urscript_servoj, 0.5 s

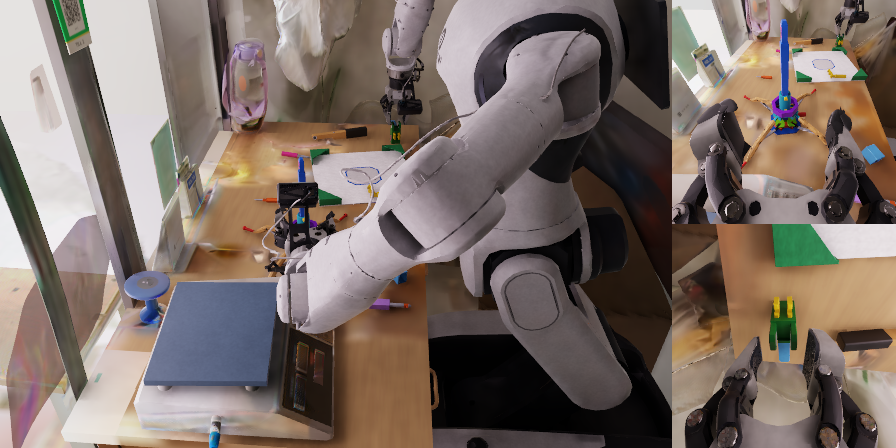R joints 62 -32 -131 -94 -78 -11 -16, 176 -598 69, 0 0 -100, 99 17 0, 44. L joints 5 -35 40 -88 44 -23 55, 365 131 207, 17 -98 -9, -99 -17 0, 81. Camera 245 1013 825, 6 -81 -58, -100 -7 0
servoj([1.0815, -0.5585, -2.2943, -1.6414, -1.3626, -0.1934, -0.2860]) # right
rq_move(162) # right
servoj([0.0871, -0.6057, 0.6937, -1.5380, 0.7638, -0.4084, 0.9627]) # left
rq_move(82) # left

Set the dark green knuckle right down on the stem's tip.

servoj([1.0388, -0.5360, -2.2615, -1.6202, -1.3709, -0.1850, -0.2765]) # right
rq_move(231) # right
rq_move(81) # left
